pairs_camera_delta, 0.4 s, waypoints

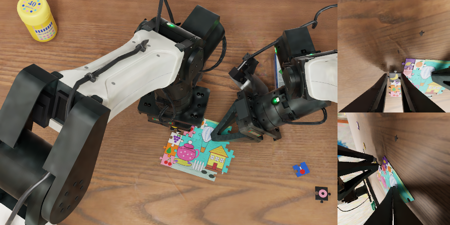R 85 36 894, -78 38 50, 61 25 76, 0. L 12 16 896, 4 41 91, 96 23 -15, 23. Camera 850, -5 -40 -92

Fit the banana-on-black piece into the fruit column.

R: position x=+14 y=+18 z=+20 rotation rx=-1.7 ry=+6.0 rz=-2.0 | L: position x=+3 y=+1 z=+3 rotation rx=-0.1 ry=+0.3 rz=+0.2 grip=-6
